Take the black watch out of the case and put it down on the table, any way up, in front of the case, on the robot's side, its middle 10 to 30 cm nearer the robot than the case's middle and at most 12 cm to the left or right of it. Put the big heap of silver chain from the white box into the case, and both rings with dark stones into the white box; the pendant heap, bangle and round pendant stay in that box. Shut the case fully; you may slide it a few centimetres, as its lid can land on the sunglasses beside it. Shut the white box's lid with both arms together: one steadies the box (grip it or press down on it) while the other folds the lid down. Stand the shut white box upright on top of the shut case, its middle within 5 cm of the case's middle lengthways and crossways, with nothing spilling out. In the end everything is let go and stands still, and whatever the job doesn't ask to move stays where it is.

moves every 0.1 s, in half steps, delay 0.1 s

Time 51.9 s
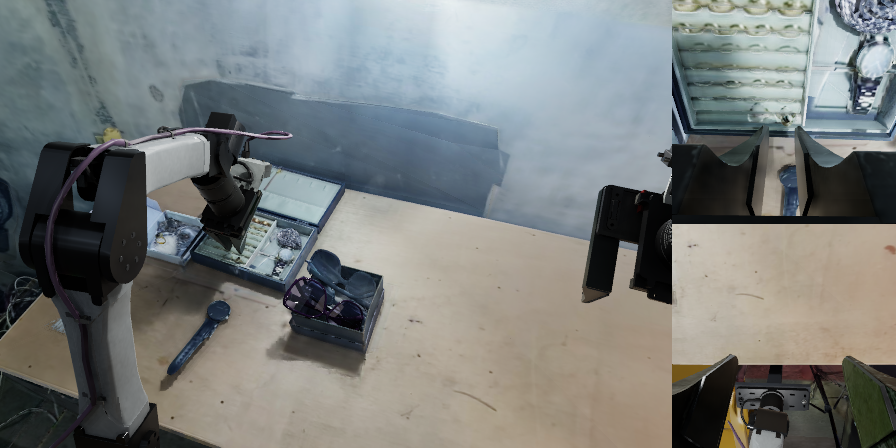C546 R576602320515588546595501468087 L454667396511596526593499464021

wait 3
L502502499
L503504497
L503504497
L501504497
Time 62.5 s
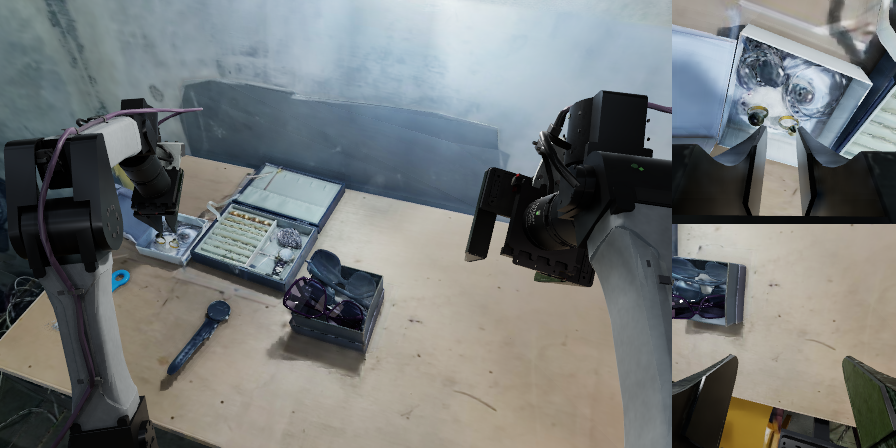C546 R550617348494579561596522481087 L418667411500595530600500498024

R393534655541492534500 L579430570533518491500
R390528654541490534500 L605456595542524488505
R390522654543490534500 L621462624554528484505
R388520655546488535500 L619470639557528482506
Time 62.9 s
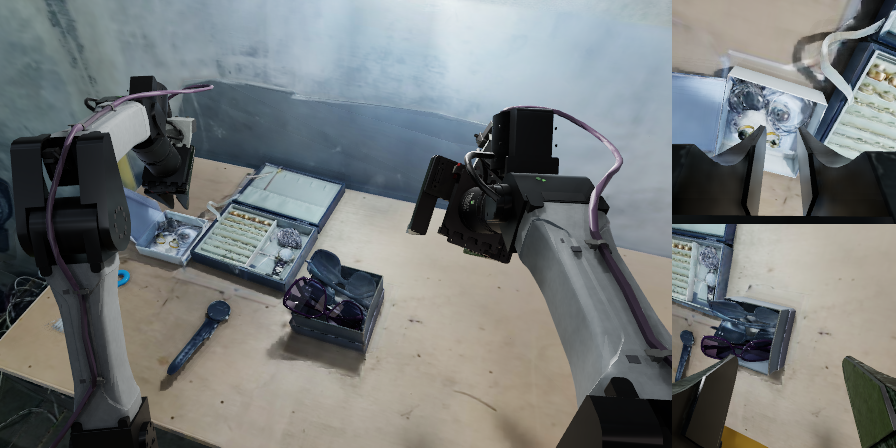C546 R534627368481569570593536489087 L426660422504590543600500491027

R386522649544488536500 L613482643557528482500
R386520647544486536500 L612488648557528482500
R383516646543486534500 L616476653562528483500
R387510640545486533500 L617464656568530481505
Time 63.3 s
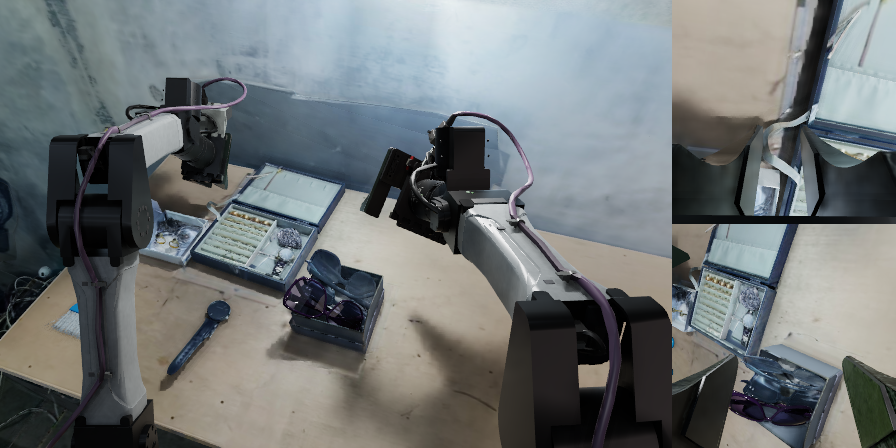C546 R519638388469556577587549499087 L441664440515578561598498478031

R392498636547486532500 L614460653571530480505
R412490615541490526500 L586480616554524486500
R431492595532492519500 L560498577538516489500
R444500576525494512500 L541506545525510492500
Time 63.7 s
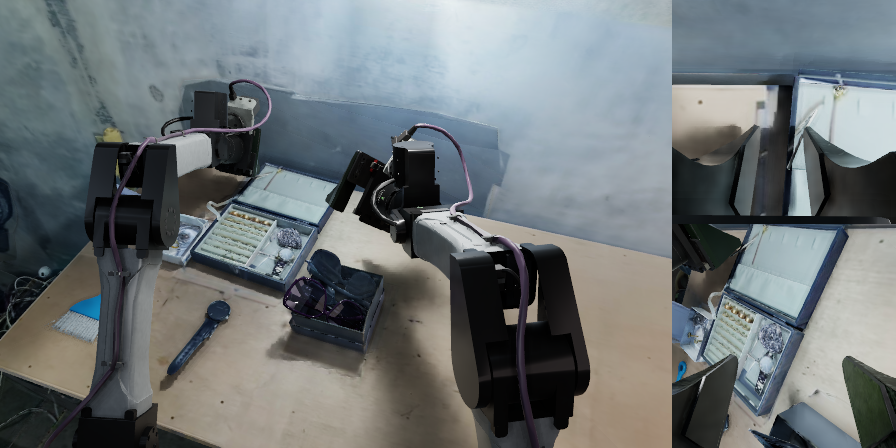C546 R505648406460543581581558509087 L454669458527560575595499467035

R447512569520496510500 L530510532519508494500
R452526559515496507500 L529510522515508495500
R457534553513498506500 L528514514511508494500
R466522543513500506500 L528508507507508496500
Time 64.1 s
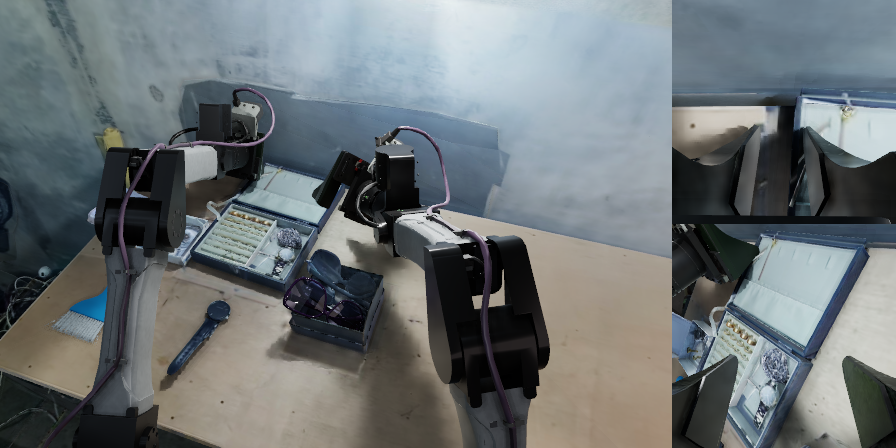C546 R499654414457538582579559513087 L455672462528554579594500467035

R473510539513500506500 L527504504502508495500
R481492532513500506500 L527504499501508496500
R486480526514502504500 L527504497501508496500
R488480521512502504500 L527504499501508496500
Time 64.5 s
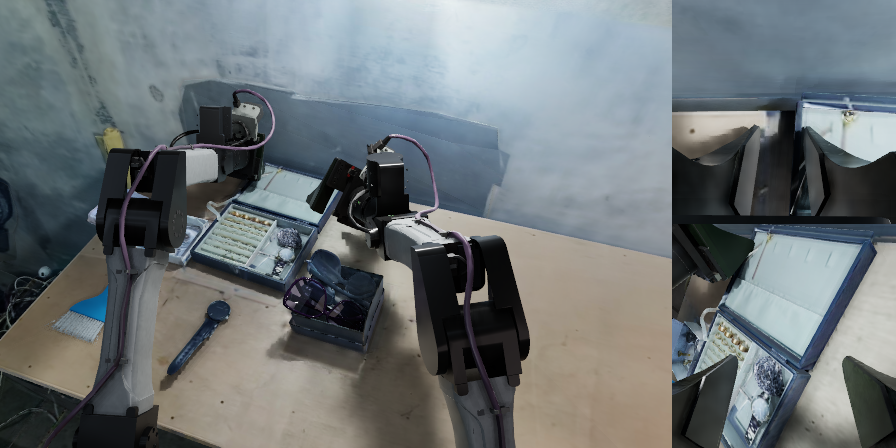C546 R496659417456538582579560514087 L455672463528552580594501467035

R488482519512502504500 L527504497501508496500
R489482518512502504500 L527504497499508496500
R489482518512500504500 L527504497499508496500
R489484517510500503500 L527504497499508496500
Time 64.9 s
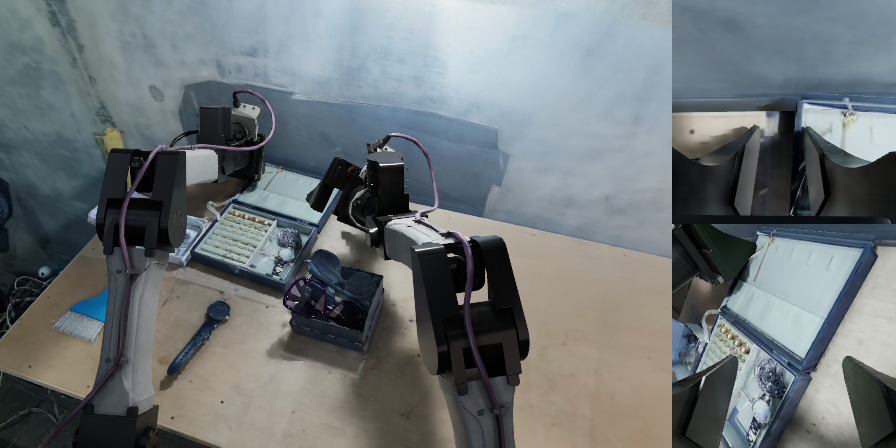C546 R496659417456537582579560515087 L455672463528552581594501466035

R489484517510500503500 L525504498499508496500
R489484517510500503500 L525504498499508496500
R489486517510500503500 L527504497499508496500
R488488515510500503500 L527504497499508496500
R488488515510500503500 L525504498499508496500
R488488515510500503500 L525504498499508496500
R488488515510500503500 L527504497499508496500
R488488515510502503500 L527504497499508496500
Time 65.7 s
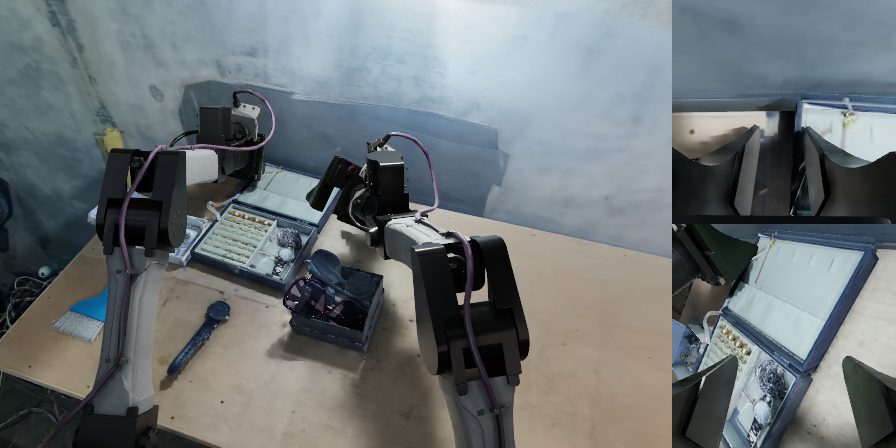C546 R496658418456537582579560515087 L455672463528552581594501466035

R490490514508502504500 L525504498499508496500
R493492511505502502500 L527504497499508496500
R497494510 L527506497499508496500
R499496509 L525504498499508496500
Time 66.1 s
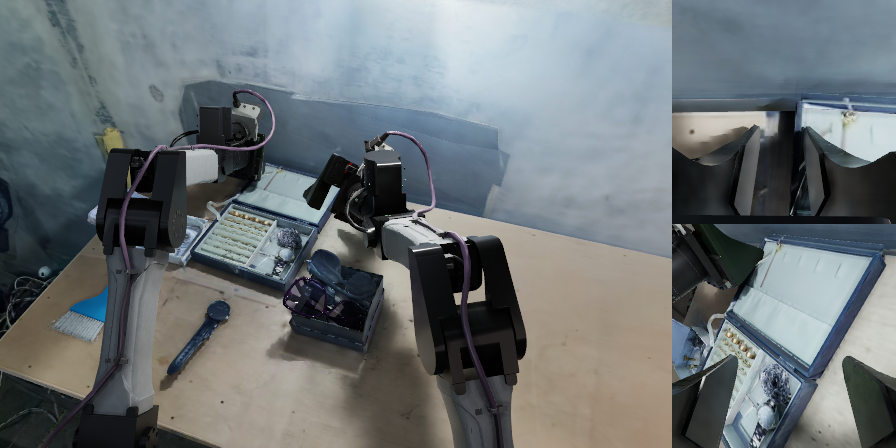C546 R495657419456534583578560516087 L455672463528552581594501466035

R500498506 L525504498499508496500
R500498506 L525504498499508496500
R500498506 L527504497499508496500
R500498506 L527504497499508496500
R500498506 L525504498499506496500
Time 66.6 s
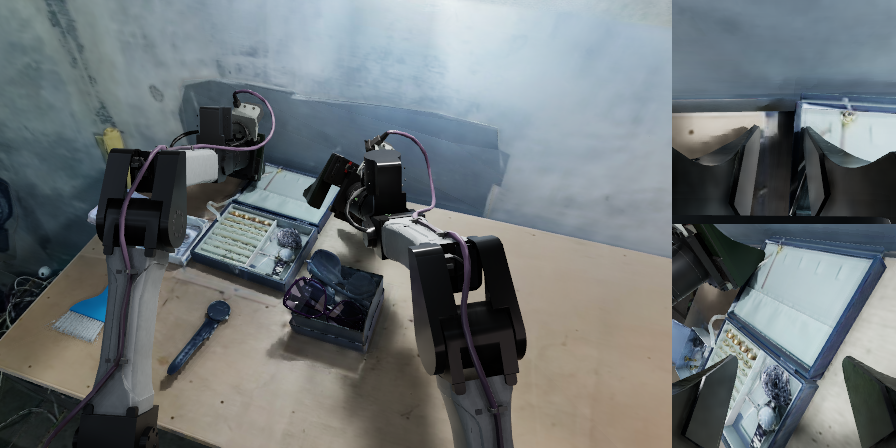C546 R495657419456534583578560517087 L455672463529552581594501466035

R500498506 L523504499499506496500
R500498506 L523504499499506496500
R500500506 L523504499499506498500
R499500504 L523504499499506498500
L523504499499506498500
